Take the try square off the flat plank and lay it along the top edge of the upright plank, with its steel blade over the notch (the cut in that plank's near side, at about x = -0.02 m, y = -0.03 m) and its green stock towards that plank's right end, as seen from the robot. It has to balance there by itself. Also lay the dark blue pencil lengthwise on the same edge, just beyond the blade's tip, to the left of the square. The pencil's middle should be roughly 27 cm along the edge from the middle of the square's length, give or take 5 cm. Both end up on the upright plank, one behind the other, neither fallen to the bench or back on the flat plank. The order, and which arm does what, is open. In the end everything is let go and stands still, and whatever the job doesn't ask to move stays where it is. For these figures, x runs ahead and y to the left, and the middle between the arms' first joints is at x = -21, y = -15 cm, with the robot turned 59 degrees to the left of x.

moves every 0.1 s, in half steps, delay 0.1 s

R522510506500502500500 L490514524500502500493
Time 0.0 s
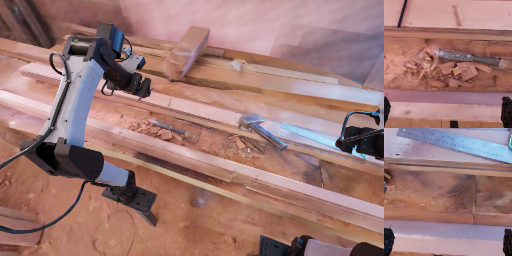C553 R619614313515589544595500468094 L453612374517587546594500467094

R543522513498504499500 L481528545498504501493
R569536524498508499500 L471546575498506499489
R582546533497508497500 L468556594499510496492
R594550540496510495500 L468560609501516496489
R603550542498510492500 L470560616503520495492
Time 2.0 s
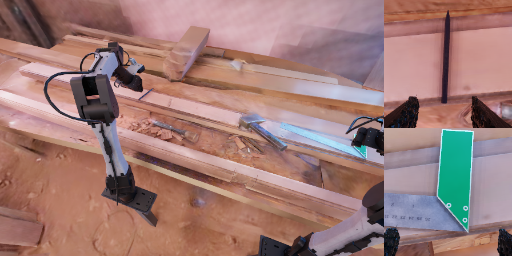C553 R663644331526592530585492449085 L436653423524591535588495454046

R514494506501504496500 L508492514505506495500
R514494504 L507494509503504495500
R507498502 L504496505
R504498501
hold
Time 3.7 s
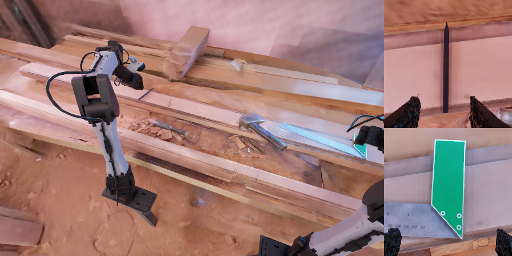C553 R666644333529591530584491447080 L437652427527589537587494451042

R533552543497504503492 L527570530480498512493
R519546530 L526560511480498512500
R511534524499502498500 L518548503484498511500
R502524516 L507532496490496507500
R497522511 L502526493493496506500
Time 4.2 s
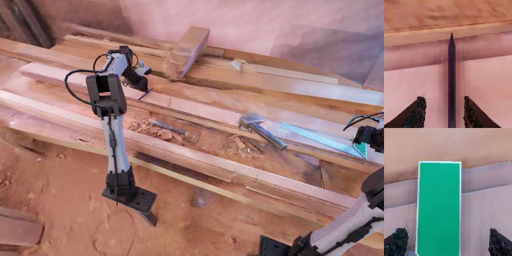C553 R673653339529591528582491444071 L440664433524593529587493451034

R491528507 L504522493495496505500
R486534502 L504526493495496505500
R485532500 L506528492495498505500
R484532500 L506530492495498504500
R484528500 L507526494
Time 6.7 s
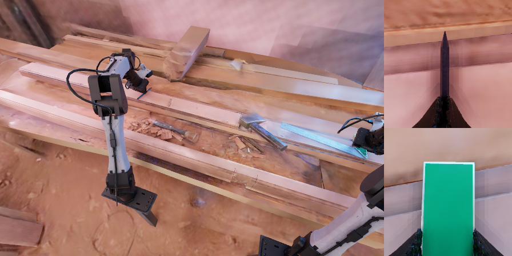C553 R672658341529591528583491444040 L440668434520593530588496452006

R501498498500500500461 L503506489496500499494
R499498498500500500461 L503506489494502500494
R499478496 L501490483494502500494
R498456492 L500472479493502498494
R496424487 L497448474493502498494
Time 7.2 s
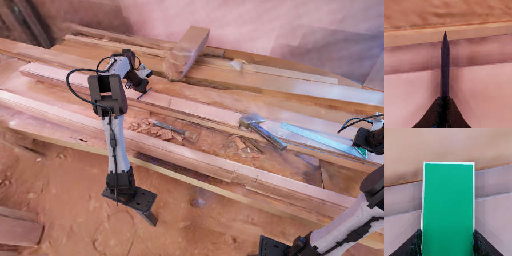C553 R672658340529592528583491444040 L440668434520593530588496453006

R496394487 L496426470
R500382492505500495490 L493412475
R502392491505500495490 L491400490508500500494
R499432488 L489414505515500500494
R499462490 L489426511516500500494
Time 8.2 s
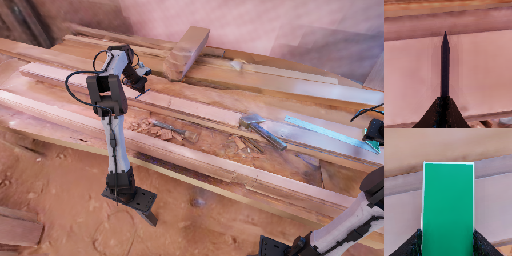C553 R670642337527593525583491445041 L440660427521596520588490453006

R510474506507500494490 L497456518516502500494
R504484505505498496490 L497462513514502498494
R499492504 L498470509510500499494
R499496504 L497482505506500498494
R499496502 L497494505
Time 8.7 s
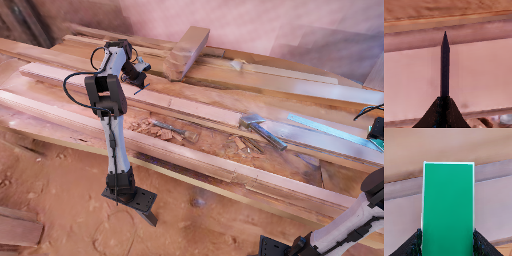C553 R671640338529592527582491444041 L440655429521595525587494451006

R499496502 L497504505
R499496502 L501508502
R499496502 L501508502
R501496502 L501508502
R501496502 L501508502
R499496502 L501508502
R499496502 L501508502
L501508502
L500508500
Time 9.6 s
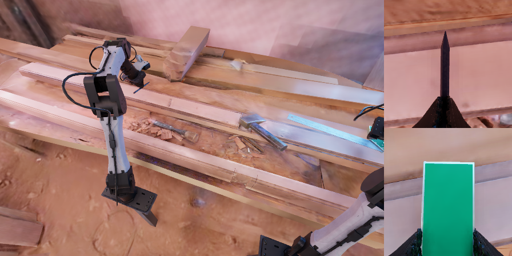C553 R672640338529592527582490444041 L440653429521594527587494452006

L500508500
L500508500
L500508500
L501506498
R493486496 L509496487498504501494
R486472494 L516484475499510498494
R472456489 L530472452499518498494
R462440482 L542460434499526498494
R441430475 L555444416506534498494
R423426470502498499490 L567438404507540496494
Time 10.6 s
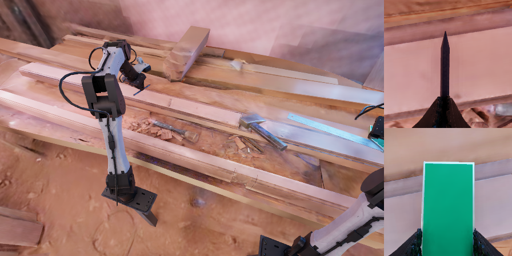C553 R670637337529592527583490445041 L441653424524594524584493447006

R404440461502496499490 L579448390507548496494
R392464449501496502490 L582458392507554494494
R387490445499494504490 L579472389505556495494
R393500453501494502490 L577478391505558495494
R397502460504494501490 L576484387505558495494
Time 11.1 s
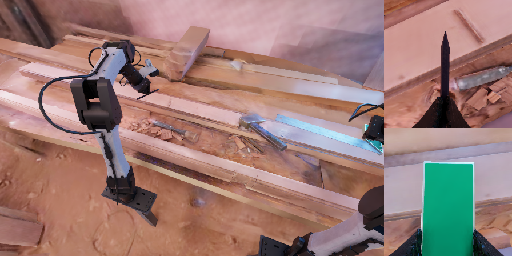C553 R650627328528591531586491450041 L454645405532593520566493425006

R399498464508494498490 L576484387505558495494
R400496464510494497490 L574488386505558495494
R402496461510494497490 L570490387502558493494
R404498461508496498490 L569494383502558493494
R405502458506496498490 L568496381500558494494
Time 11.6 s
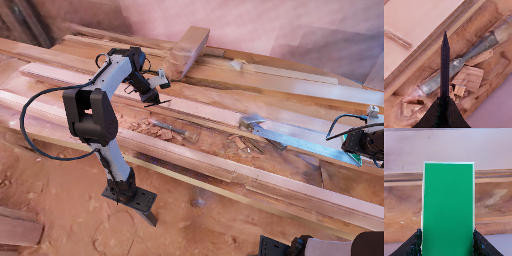C553 R627626319525589538590493458041 L468642387540591512536496407006

R407512458504498499490 L568500373498558494494
R408522455502500499490 L566500371498556494494
R417544457500502500490 L565506368497556497494
R429558462499504498490 L564510366497554497494
R451572472499508498490 L562516366495552497494
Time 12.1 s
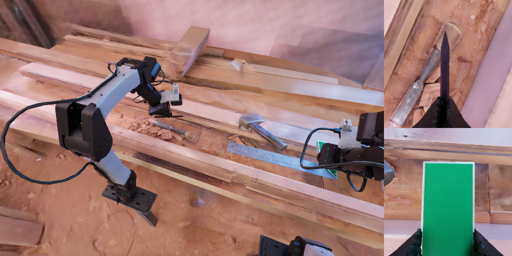C553 R604629310520587545595495468041 L482642367545589500501499400006

R467574486501512496490 L559522371495548497494
R484568500503514495490 L554530387497540497494
R494562508505516495490 L548534404499534496494
R502552514507516494490 L535540426499524496494
R506544515507514494490 L528542444499514496494
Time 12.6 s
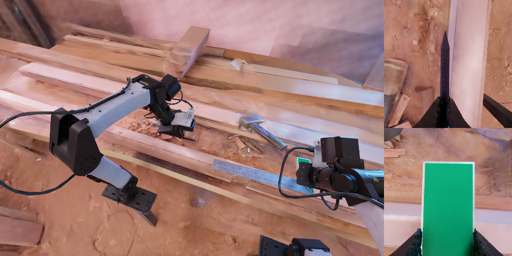C553 R595645305518589542595495470041 L494648345543589485470499405006

R509532516507512494490 L517540464499506496494
R511526516507510494490 L511536474
R510514514505510495490 L508522483
R511506511505508495490 L504510486
R511500509504508493490 L503502487
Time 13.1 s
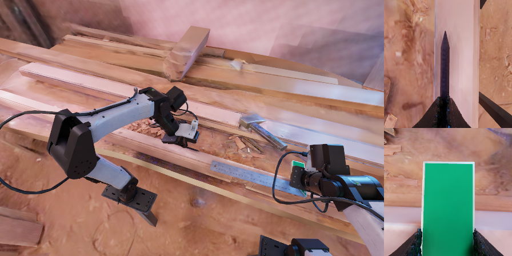C553 R594652306519588543594496467041 L497655341544589484465500406006

R512502507502508493490 L500502484
R511502503500508494490 L497502482
R511504503500508494490 L497502480
R509504504498506494490 L495502483
R507504502 L496502487
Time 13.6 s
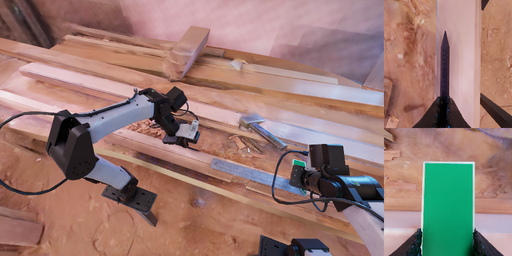C553 R595651307521587545594495465041 L497655340544588484465501406006

R504504501 L496502493
R502504501 L498502494
hold
hold
hold
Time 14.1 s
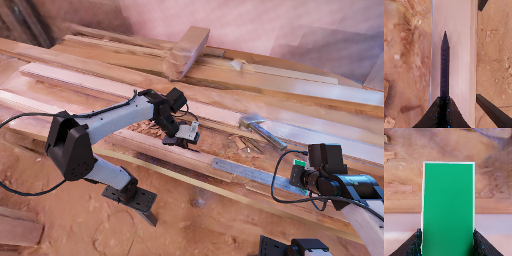C553 R596652307523587544593493464041 L497655339545588484466500406006

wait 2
R500506500 L498506499
R500514500 L497512497
R499514498 L498510499
R499518498 L502510501
R499516498 L504508505
R498512501 L504508505
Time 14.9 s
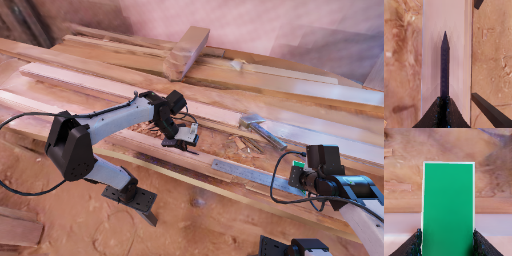C553 R596654307523587543593493464041 L496657338543588482466497406006

R498512501 L506506507
R498510501 L507504509
R498510501 L507504509
R499510498 L506506507
R499508496 L507502509
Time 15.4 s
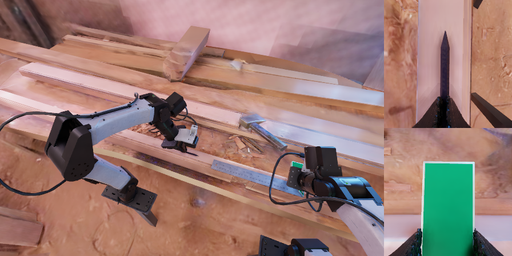C553 R595656307523587544593493464041 L496659337543588481466497406006

R500508494 L507500509
R500506494 L506500507
R500506494 L504500507
R500506492 L504500507
R500506492 L504500507
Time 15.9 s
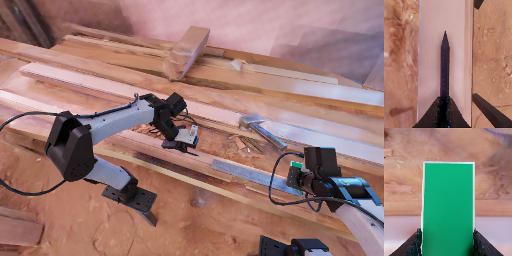C553 R595656308523587544593494464041 L496659338544588482465498406006

R502504491 L504500505
R502502493
R502502493
R502502493
R502502493
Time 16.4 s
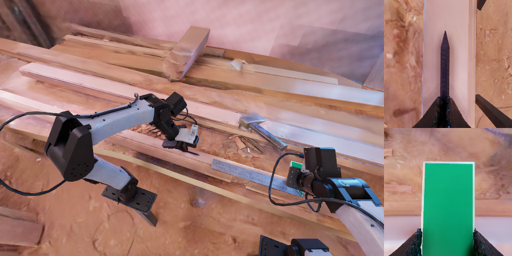C553 R595657308523587545593494464041 L497659338544588483465499406006

R500502494
R500502494
R501502496
R501502496
R501502496
R501502496
R501502496
R501502496
R501502496498500501529 L498502501501498502521
R501502496498500501529 L498502501501500502521
R501502496498500501525 L498502501501500502516
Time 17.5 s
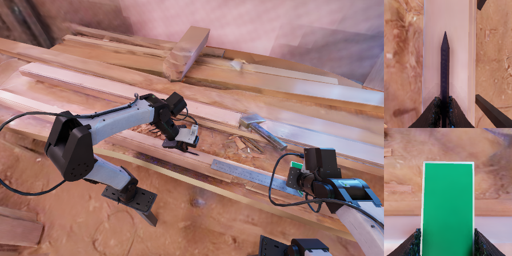C553 R595657307523586545593494464055 L497659338544588483466499406017

R498504499
R498504501
R498504501
R495482497499500502513 L498480501500500500513
R495460497501500502513 L496458501500500500513
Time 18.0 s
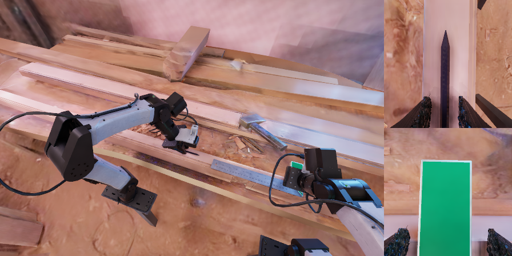C553 R596656307524586544593493464071 L497659338544588483466499406028

R488426487501498502519 L487420506500500500519
R485394483503500503513 L479390512502500499513
R480390474505500503507 L465388510500500500507
R479404462 L452402505
R488444464 L456440492493502504500
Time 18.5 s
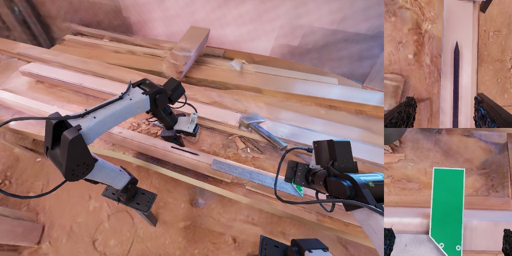C553 R593642304522586545594493467093 L496644342546588487467503406050

R497470476498508501500 L469466486492504502500
R503486489500508500500 L482486482492506502500
R502486499504508501500 L490488488494504500500
R500484506507506502500 L494486493
R500482508509506502500 L497486497
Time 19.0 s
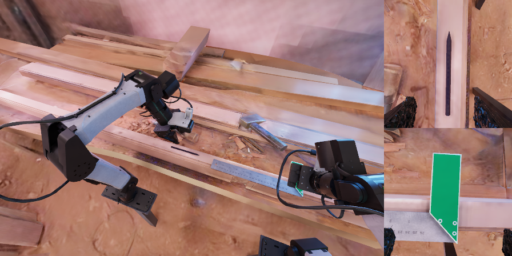C553 R592638299523588541594492466093 L491640341543589484466500406050

R501484510509504502500 L499486498
R500488508506502500500 L501490498
R500492506 L501496498
R499494504
R499496504
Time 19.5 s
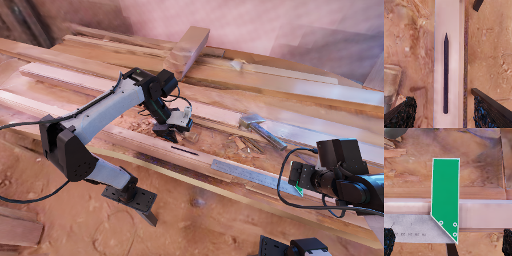C553 R592637300523587543593493464093 L491638340544588483465499406050

R499498504
R499498504
R499498504
R499498504
R501498504
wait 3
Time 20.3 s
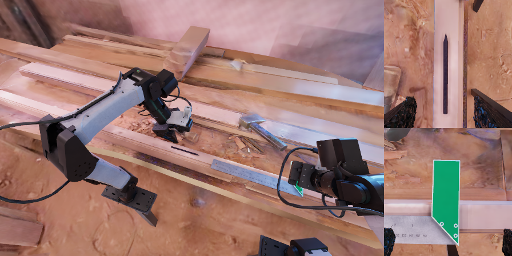C553 R592636300523587544593493464093 L491638340544588483465499406050

hold
hold
hold
hold
hold
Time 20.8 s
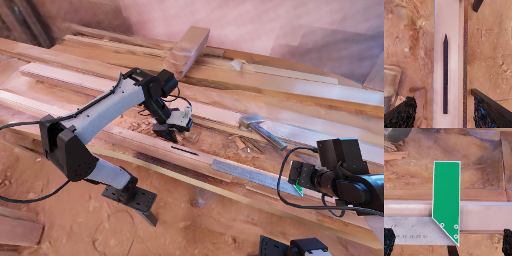C553 R592636301523587544593494464093 L491638340544588483465499406050

hold
hold
hold
hold
hold
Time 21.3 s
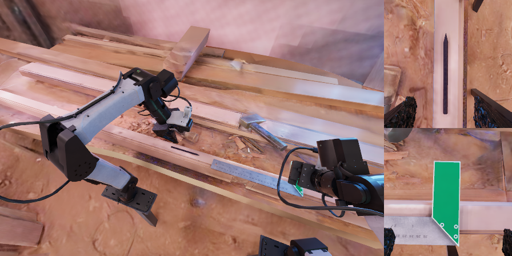C553 R592636301523587544593493464093 L491638340544588483465499406050

hold
hold
hold
hold
hold
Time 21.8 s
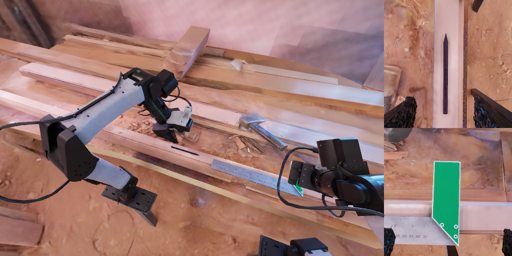C553 R592636301523587544593493465093 L491638340544588483465499406050

done
